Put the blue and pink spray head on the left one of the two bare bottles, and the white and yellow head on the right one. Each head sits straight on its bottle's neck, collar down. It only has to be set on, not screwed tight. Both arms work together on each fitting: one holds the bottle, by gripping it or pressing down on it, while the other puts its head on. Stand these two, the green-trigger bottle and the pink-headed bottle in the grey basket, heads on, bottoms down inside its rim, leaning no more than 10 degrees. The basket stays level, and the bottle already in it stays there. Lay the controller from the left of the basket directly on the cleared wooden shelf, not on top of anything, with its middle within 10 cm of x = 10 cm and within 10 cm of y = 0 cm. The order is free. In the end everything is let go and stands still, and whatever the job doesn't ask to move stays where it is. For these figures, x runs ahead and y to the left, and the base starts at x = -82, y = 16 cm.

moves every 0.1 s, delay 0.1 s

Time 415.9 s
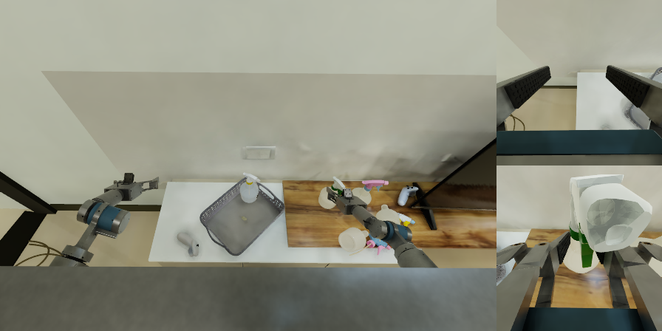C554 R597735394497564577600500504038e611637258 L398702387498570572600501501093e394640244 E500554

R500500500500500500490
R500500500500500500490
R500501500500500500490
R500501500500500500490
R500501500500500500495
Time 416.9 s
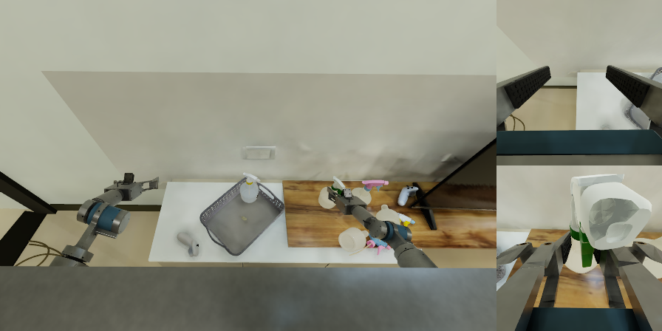C554 R597735394497564577600500504031e611637258 L398702387498570572600501501093e394640244 E500554

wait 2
R500497500
R500493500
R495488498
R489483498500498500500
R477483496500496500500
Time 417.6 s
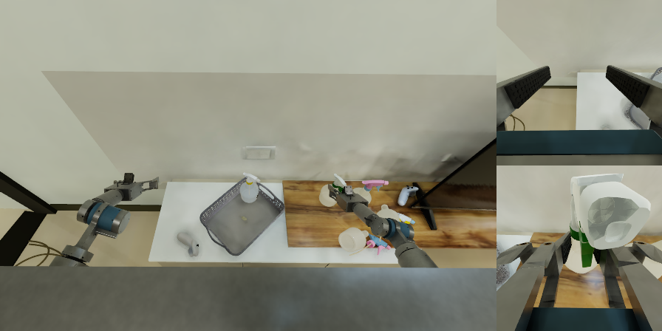C554 R595730395496564577600500505031e609638255 L398702387498570572600501501093e394640244 E500554

R468484495499495499500
R458486495500493500500
R450489493500492500500
R449489493500492500500
R448490493500492500500
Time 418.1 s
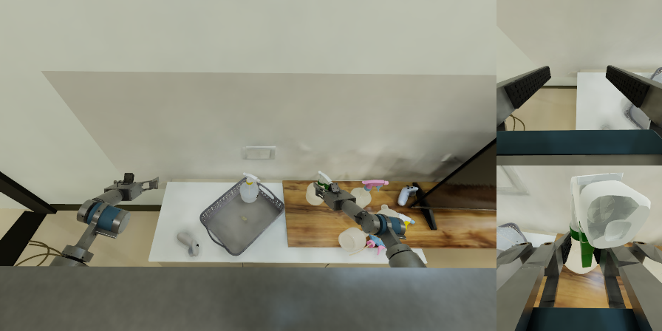C554 R575721392488564576599500516031e602639251 L398702387498570572600501501093e394640244 E500554

R449490493500491500500
R449490493500489500500
R450491492500488500500
R450491492500487500500
R450492492500486500500
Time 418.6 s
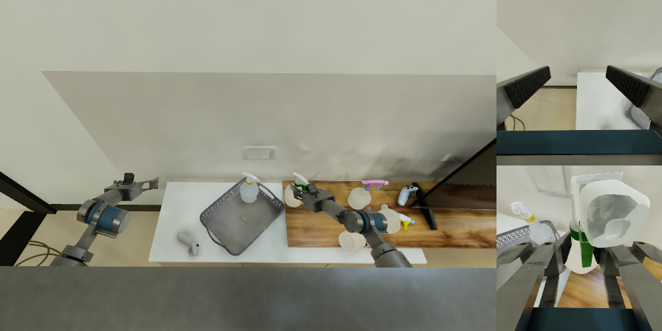C554 R548717388473565572594500535031e599640252 L398702387498570572600501501093e394640244 E500554

R449493491500485500500
R454498492500484500500
R457503492500484500500
R470508495500489501500
R480511497500492501500
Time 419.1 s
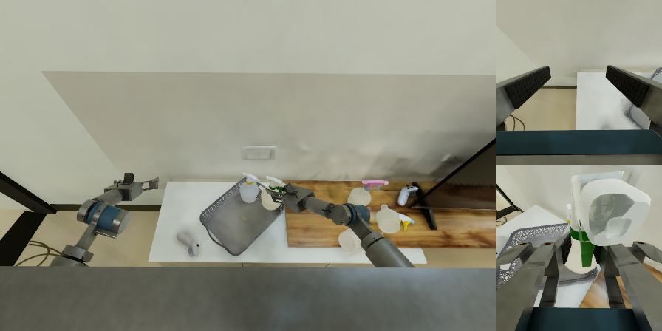C554 R522716383454565561580500561031e601638261 L398702387498570572600501501093e394640244 E500554

R491511499500496500500
R497509501
R499505501
hold
hold
